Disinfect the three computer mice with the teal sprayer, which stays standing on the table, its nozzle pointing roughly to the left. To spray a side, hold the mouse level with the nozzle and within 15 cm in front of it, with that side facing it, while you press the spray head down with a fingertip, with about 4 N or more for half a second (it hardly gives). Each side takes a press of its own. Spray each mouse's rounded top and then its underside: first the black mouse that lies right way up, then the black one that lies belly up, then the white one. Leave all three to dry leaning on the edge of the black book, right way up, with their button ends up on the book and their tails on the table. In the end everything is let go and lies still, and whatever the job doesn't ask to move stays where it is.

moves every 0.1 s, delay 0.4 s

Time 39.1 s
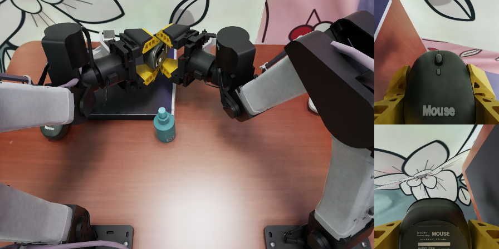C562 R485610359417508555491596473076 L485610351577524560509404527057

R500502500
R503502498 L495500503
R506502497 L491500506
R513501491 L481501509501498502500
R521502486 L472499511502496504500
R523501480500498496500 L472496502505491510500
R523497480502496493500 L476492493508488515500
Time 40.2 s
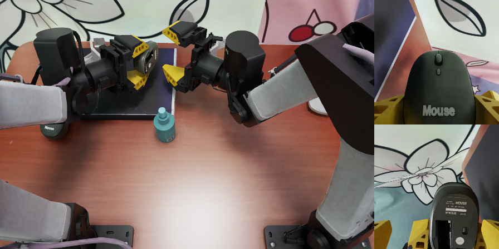C562 R490609355417510555493596472083 L477614350570532564512407533057

R495492487515485481490 L472499483508478522500
R493485489517484482490 L469499483507478523500
R493483490519483483490 L467499483507477523500
R492484488519483483490 L466499483507477523500
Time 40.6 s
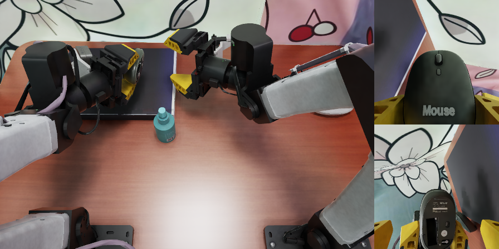C562 R491613347415529543518594472077 L470614341548540578526408531057

R491486486518482483490 L464499481507477523500
R492486486517482483490 L463499480507476523500
R493485488517482484490 L461498479507476523500
R494485489517482484490 L460498478507475523500
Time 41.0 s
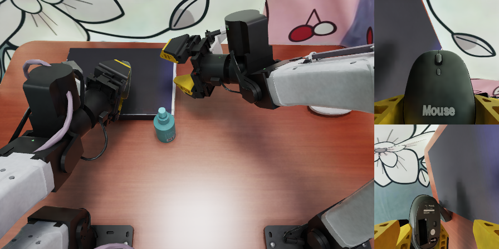C562 R490613344416542534538591482063 L465615335527544586537413533057

R496487490517482484490 L461498478507477522500
R497488491517482484490 L462497479506478520500
R498489492517483483490 L468496484505482516500
R498490492517483483490 L474495488504485512500
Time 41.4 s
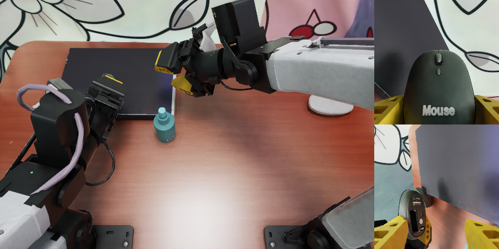C562 R488612338420556522556583496048 L457616327502542591548420537057

R498493493516483483490 L482496493499497526500
R499496494515483482490 L488496496493507541500
R499498494513483481490 L492497498488516557500
R500501494512483481490 L495497498484521567500
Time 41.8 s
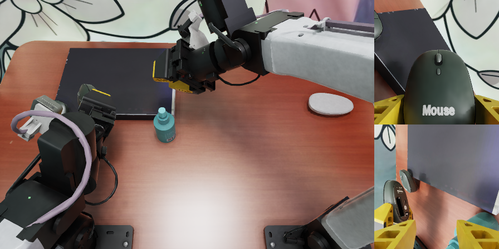C562 R487610333428568513569571514033 L450616321482536591553426540057

R500503495511483480490 L496498499482524574500
R501503495511484480491 L496497499481526577500
R501501496511483481493 L496498499480526578500
R502500495510484480495 L497497499480527579500
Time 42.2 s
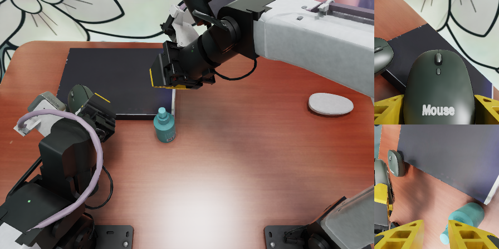C562 R487607328441580508577553536015 L448616320476535591588467535057

R502499496510483480495 L497497499480527579500
R501499496510483480500 L498497499479527579500
R502500496509484480500 L498497499479527579500
R502501496509484480500 L497497500479527579500
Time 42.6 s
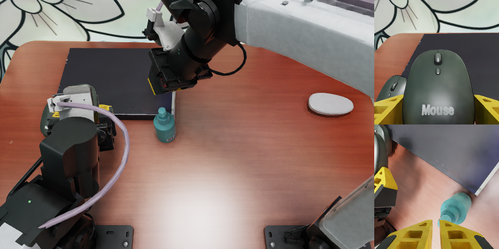C562 R487605324454589505578537550001 L447616320475535590594532513057

R503505497508486482500 L497497500481525575500
R503508498508487483505 L497497500482524571500
R504513500506490486500 L502498499487516550500
R503515501504492489500 L507497499493510530500
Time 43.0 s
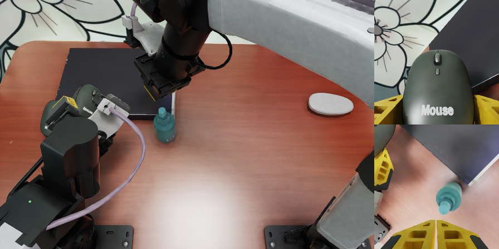C562 R487603320471595505573519566000 L448615320475535590545587479057

R504515502503494491500 L508497500497504515500
R504513501502496493500 L503494500500500507500
R503513500501497494500 L502491501502498504500
R503514500500498494500 L504488501503497501500
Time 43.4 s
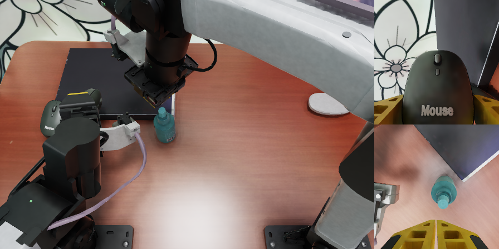C562 R487605319482598509566506575000 L450617320476536590486591460057

R504515499499498494500 L505488502504497500500
R504517499499498495500 L506486503505497498500
R504516499499498495500 L504483503506496497500
R505516497498498495500 L502483503505496497500
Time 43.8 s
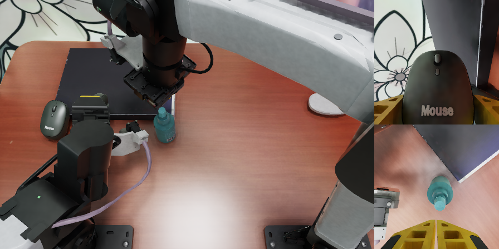C562 R487605319484598511565503576000 L452619319475537589479588457057

R505515497498498494500 L500481504506496496500
R505515497498499495500 L500481505506497496500
R505515497498499495500 L500481505505498496500
R506515497498499495500 L501481505505498496500
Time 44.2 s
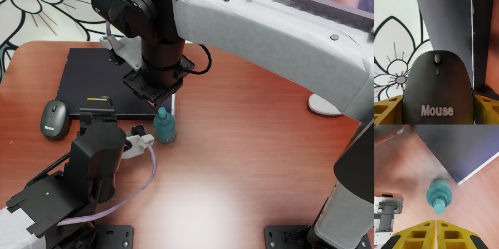C562 R486606320483598511564502576000 L454619319474537589478587457057

R504512497498499495500 L500484504505498497500
R503508498499499497500 L499491502503498498500
R502504499 L498496501
R502501499 L499497501
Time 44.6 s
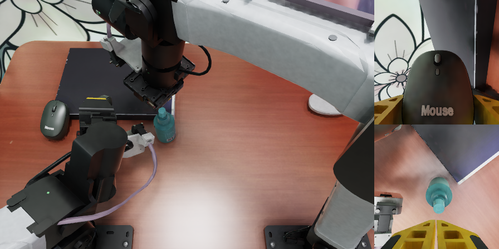C562 R487607319485598511564501577000 L454617320474536590480589459057

hold
hold
hold
hold
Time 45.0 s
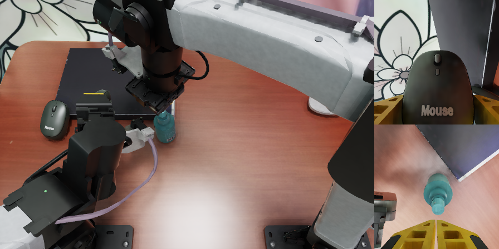C562 R487610319488599510563500577000 L454615320473534590481590461057

R499501502
R498503505
R498507505
R498510504
R500515503
R501519502
R502519501498501498500
R503519499497501496500
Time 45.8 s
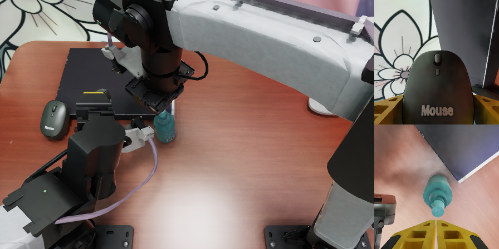C562 R487611319487599510563500578000 L454615320473534590482590461057

R504519498496501495500
R506522496495501494500
R506522497495501495500
R506522497495501495500
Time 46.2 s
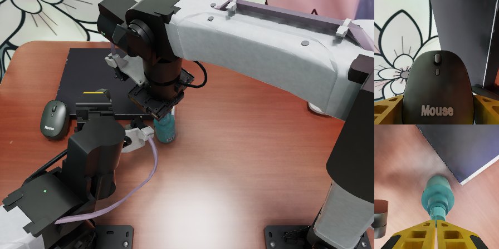C562 R487615319489599509563500578000 L454615320473534590482590461057

R506522496495501495500
R506522496495501495500
R506521497495501495500
R506522496495501495500
R506521496495501495500
R506522496495501495500
R502509500498501498500 L502500500499504498500
R498496503501501501500 L504500500499507495500
R498490503 L508502500497513492500
R498484503 L513506499494518491500
R497482504 L517508499493522490500
R493482507502501503500 L522507500493525489500
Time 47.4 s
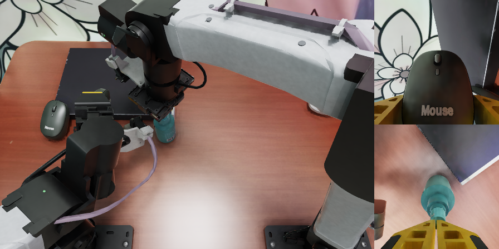C562 R487616319489599509563500578000 L453613321476533591486592463057

R493486506502501503500 L525505499494527488500
R494490506502501503500 L528505498494528487500
R495492505 L530504497495529486500
R495493505 L531504497495530486500
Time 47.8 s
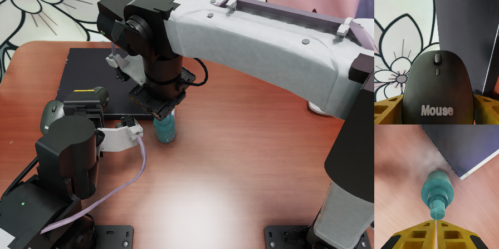C562 R488613318490599508563500578000 L452613321488537592493592462057

R495492505 L530504496496528488500
R495493505 L530503495496527489500
R495493505 L526500495493513476500
R497496503 L521499495489500462500
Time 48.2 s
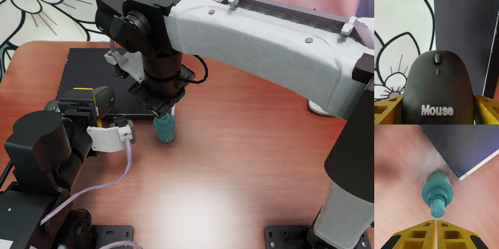C562 R488612319490599508563500578000 L454614321511541590500591458057

R498498502 L516499496483487447500
L510500497478478437500
L508501498474474431500
L507502498473471428500
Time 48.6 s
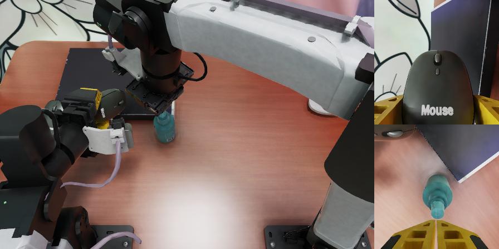C562 R487610320488599510563500578000 L459614321528542586518586452057

L506502498472470427500
L506502498471470427500
L506502498471470426500
L505502498471469426500
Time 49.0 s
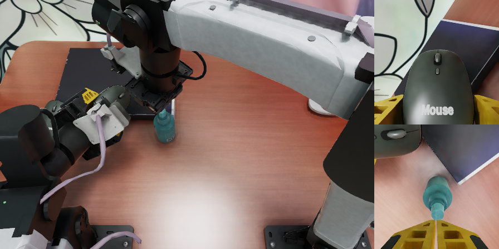C562 R487610320488599510563500578000 L459614321531541586576544452057

L505502498471469426500
L505502498471469427500
R501504500 L505502498471469427500
R500507500 L505502498471469427500
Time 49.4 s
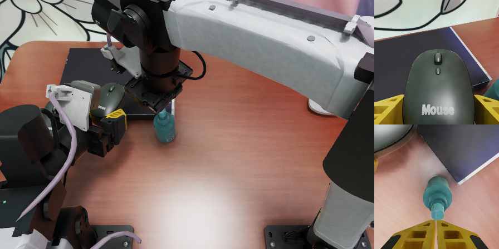C562 R486610320488599510563500577000 L460614321532541585595480475057

R500513499 L505502498472471431500
R501520498 L504502498474473434500
R507525494497499496500 L504502498481482454500
R510526492495499494500 L505503498488490472500
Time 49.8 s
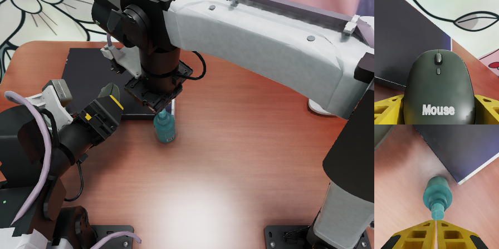C562 R486610320487598511563500577000 L460615320532541586551416520057

R510524492495499494500 L505503498493497486500
R509523492495499494500 L505503498496500493500
R509521492495499495500 L505503498497501496500
R510522491495499494500 L505503498498502498500
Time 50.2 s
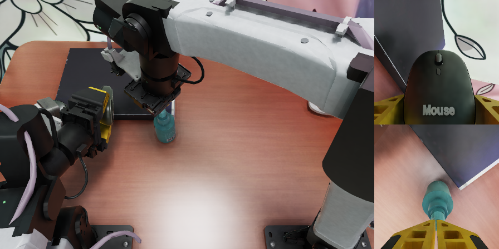C562 R486614320487599510563500577000 L460615320532540586507409540057

R510522491495499494500 L504503498
R510522491495499494500 L503503498
R510522491495499494500 L503502499
R509522491495499494500 L502502499
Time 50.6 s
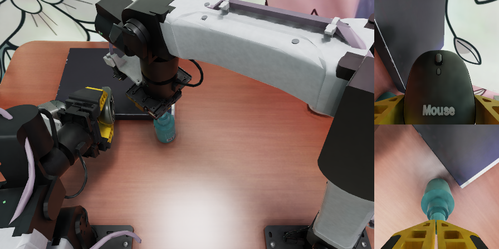C562 R486616320489599509563500577000 L460615320532540586500409542057

R510522491495499494500 L501502499
R510522492495499494500
R510522492495500494500
R510522492495499494500
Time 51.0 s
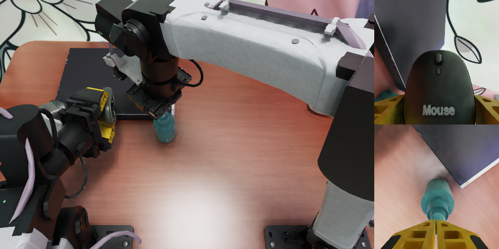C562 R486616320489599509563500577000 L461615320533540585500410543057

R509519492496499495500
R507516493496499496500
R506514494497499497500
R506513494497499497500
R506513494497499497500
R507513494497499497500
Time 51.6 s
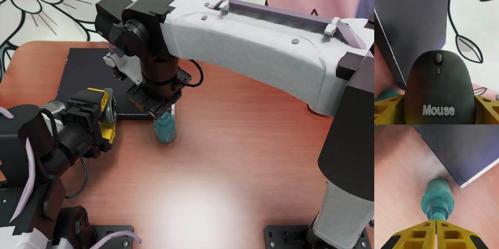C562 R486616320488599509563500577000 L461615320534541585500410543057

R507513494497499496500
R507513494497499496500
R506513495497499497500
R506513495497499497500
R506513494497499497500
R506513494497499496500
R507513494497499496500
R506513495497499497500
R507513495497499497500
R506513494497499497500
R507513494497499496500
R504505496499499498500 L500501501500501501500
R502496498501499501500 L499501502500502503500
R502488499 L498502505499504507500
R502480498 L497502507500506511500
R500474499 L495499509502508517500
R496470503503499503500 L492497509505509521500
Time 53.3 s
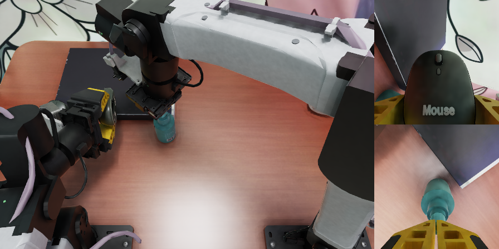C562 R486616320488599509563500577000 L461616320535542584503410544057

R501472504503499503500 L490497507506511524500
R507476504502498503500 L489498504507511526500
R521485506501495502500 L490499502506511524500
R532488510501493502500 L490500502505510522500
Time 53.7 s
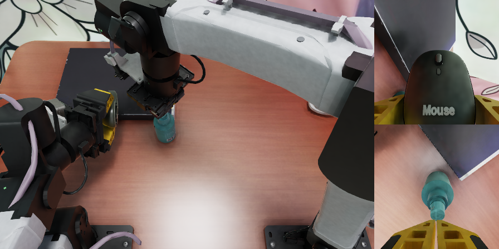C562 R488611319491599508563500577000 L461618321535549580520413544057

R541491510501491502500 L489500503504508520500
R531491503501491502500 L492499503504505514500
R530493502501490502540 L491498504504505514500
R533496502501489502540 L490499504503505515500
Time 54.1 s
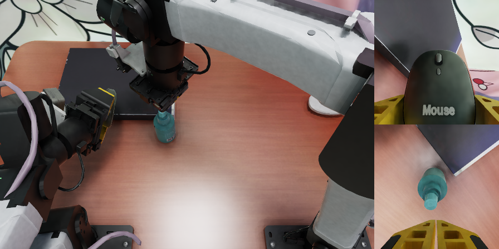C562 R493610321492600506563500578000 L459619321533553578542417538057

R540498505500488502540 L488500504502505517500
R530495504501490502540 L489499504502503514500
R529496503501489502538 L488499504503503514500
R533497502501488502519 L487500504503504515500
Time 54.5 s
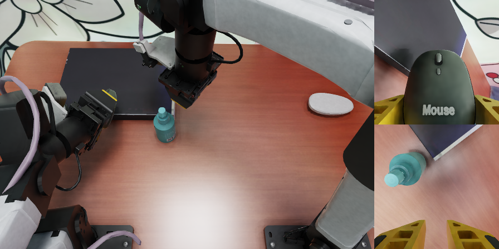C562 R506611324494600503558501581044 L458620321532556576557424531057

R541498503501488502505 L487500504502505517500
R530496502502489503500 L488500504502503514500
R529497502502489503500 L488499504503504514500
R532498502502488503500 L487499504503504515500
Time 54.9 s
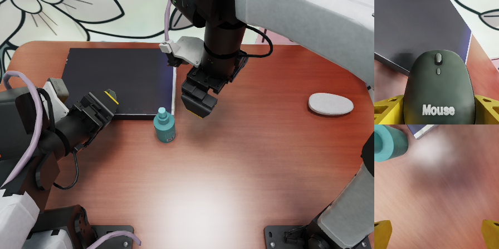C562 R518613327496600500553502585087 L456620321530559575568432526057

R540500503502488502500 L487500504503505517500
R529497502503489502500 L488499503502503514500
R528498501503488502500 L487500503502503514500
R532499502503488502500 L487500503502504515500
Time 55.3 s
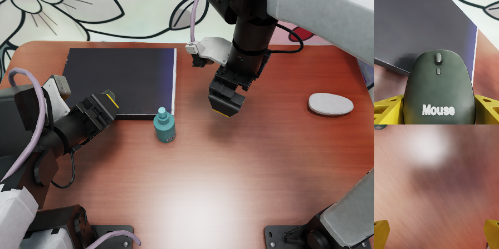C562 R530615329496600498548504588087 L455621322528561574578441520057

R540501503502488501500 L486501504502505517500
R529499502503489501500 L488500503502503514500
R529500501503488501500 L487500503502503514500
R533502501502488500500 L486500503502504515500
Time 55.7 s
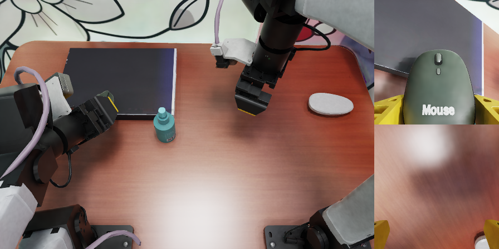C562 R539617330496600497543504590087 L453622322525563574585450514057

R541503503502489500500 L486500503502505516500
R530502502502490500500 L487499503502504514500
R531504501502489499500 L487498503501504514500
R535507501501488499500 L487498503501504515500
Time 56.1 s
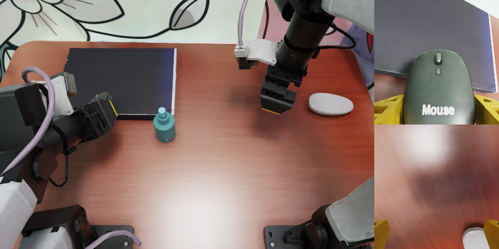C562 R550618332496600496537505593087 L452623322522565573592461508057

R543509501500488498500 L486498504502505517500
R532508500500489498500 L487498503502503514500
R532507500500488498500 L487498503502503514500
R535506501501488498500 L487497503502504514500
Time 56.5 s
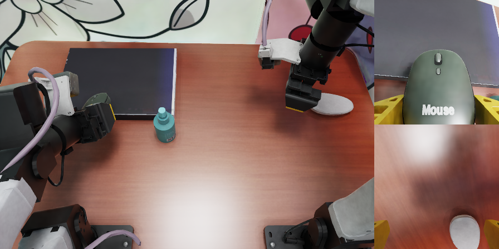C562 R561619334495600498531503595087 L450623322519567572596473500057

R543507502500488498500 L486497503501505516500
R533504503501489498500 L487496503501503513500
R530502505502489498500 L488499503501502512500
R529500509504489498500 L488501502501501510500
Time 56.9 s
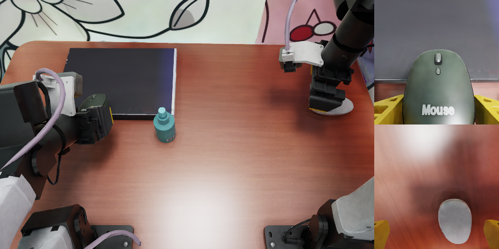C562 R573622334496600497525504597087 L448624322515568572599485493057

R531500509504490498500 L489503502501501509500
R528500508503491498500 L490503502501501508500
R523499507503492498500 L490504502501500507500
R518497507504493498500 L491506501500499505500
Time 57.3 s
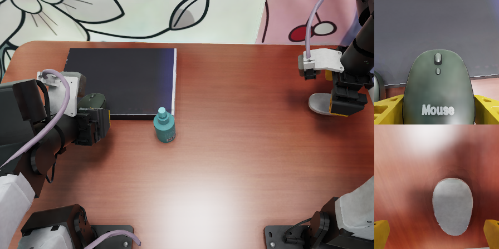C562 R583625334496600495518506598087 L447623323512569571599496487057

R514498506503494498500 L491508500499498504500
R512499506503495498500 L492510499499498503500
R511501506503496498500 L492511498499497503500
R511501505503497498500 L493513497498497502500
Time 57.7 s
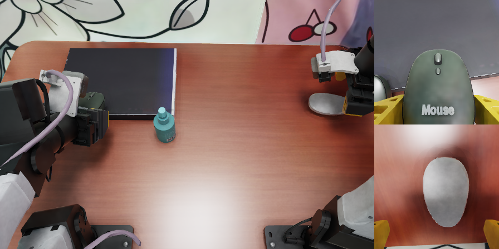C562 R590628335496600495513505599087 L446623323510568572599502484057

R511502504502497498500 L493516496497497502500
R510502503502497498500 L494516496498497502500
R507501502501497498500 L494514495498497501500
R505498501501498498500 L494513495497497501500
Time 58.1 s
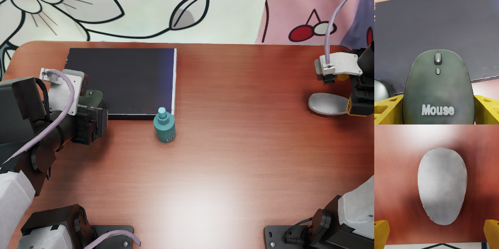C562 R592629336497600496511504599087 L446623324509567573598505483057

R504498500 L495511496498498501500
R504498500 L495511496498497501500
R504498500 L495511496498497501500
R503498500 L495509496498497500500
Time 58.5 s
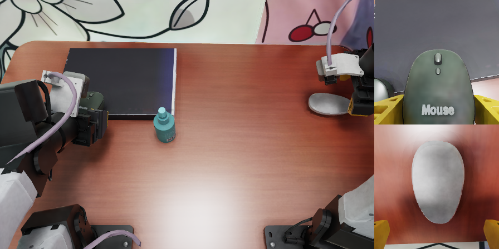C562 R594630337497600497510504599087 L445624324509568573598506483057

R503498500 L496505498
R502498500 L498502499
R501498500
R500498500
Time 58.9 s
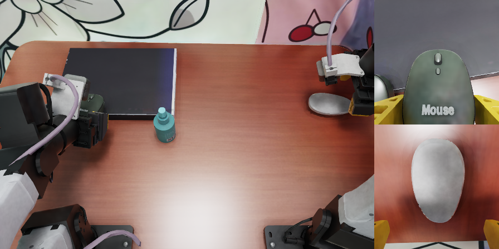C562 R594630337498600497509503600087 L444626323507569572599506484057

R500498500
R500498500
hold
hold
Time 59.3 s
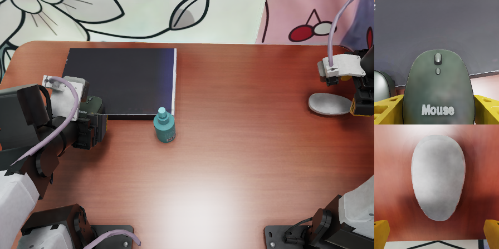C562 R595630337498600497508503600087 L444627323507569572599506485057

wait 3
R500502500 L499503500
R500505501 L499506501
R500515500 L499514500499501500508
R499524497499499501500 L499519499
R498523494497499502500 L500516498
R497524493496499502495 L502514498
R497525495496499502495 L502512500
R496527494495500502490 L502513499
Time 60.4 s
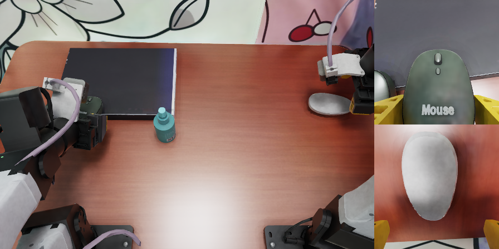C562 R596633339500600501508499600087 L443631323505569572599506487058

R495526493495500502493 L503515497498502500500
R495522492495500502500 L503513495497502500500
R495519493495500503500 L503514495496502500500
R495519493495500503500 L503516494496502500500
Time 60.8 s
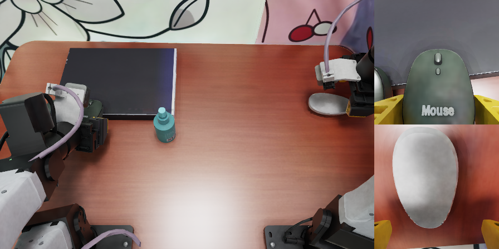C562 R596637339500600502508498600078 L442633324505567574599506487058

R495521494495500502500 L502517495497502500500
R495519493495500502500 L503516494496502500500
R495518493495500502500 L503516492495502500500
R495516493495500502500 L502516492495502500500
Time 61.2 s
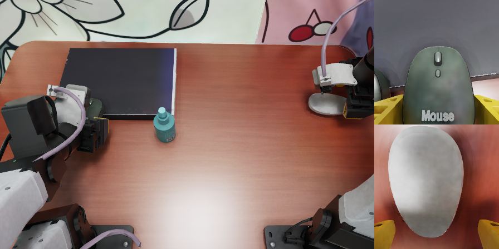C562 R596638339500600502508498600076 L442634325505566575599507487058

R495515493495500502500 L502516492495502500500
R495515493495499503500 L503515491495502500500
R495514493495499503495 L503514491495502500514
R496512494496500502495 L503513491495502500508
